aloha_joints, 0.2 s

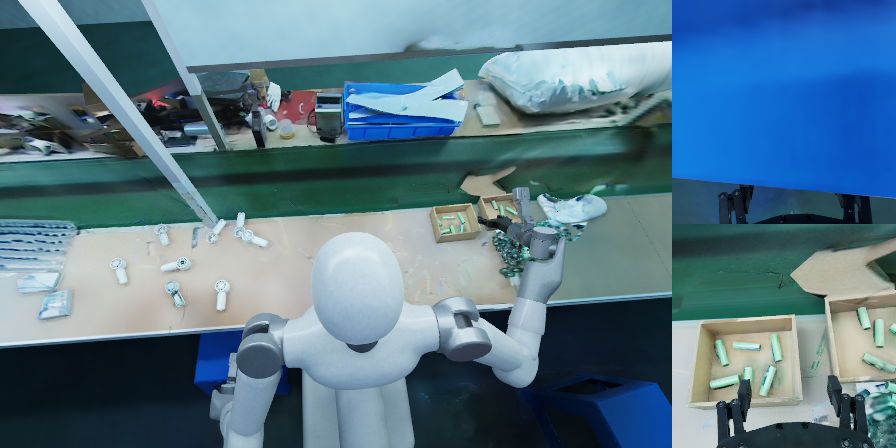R joints -18 44 42 -99 23 59 43, 409 -531 857, 71 10 -69, 4 -99 -10, 70. L joints 42 21 -15 -53 2 4 -8, -66 523 403, 16 28 -95, -6 -95 -30, 70. Camera -108 49 1897, 46 -1 -89, -7 -100 -2
[0.725, 0.364, -0.254, -0.927, 0.033, 0.078, -0.143, 1.00, -0.313, 0.774, 0.728, -1.725, 0.408, 1.034, 0.751, 0.99]

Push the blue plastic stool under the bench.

[0.719, 0.367, -0.253, -0.954, 0.033, 0.113, -0.146, 1.00, -0.313, 0.774, 0.728, -1.725, 0.408, 1.034, 0.751, 1.00]
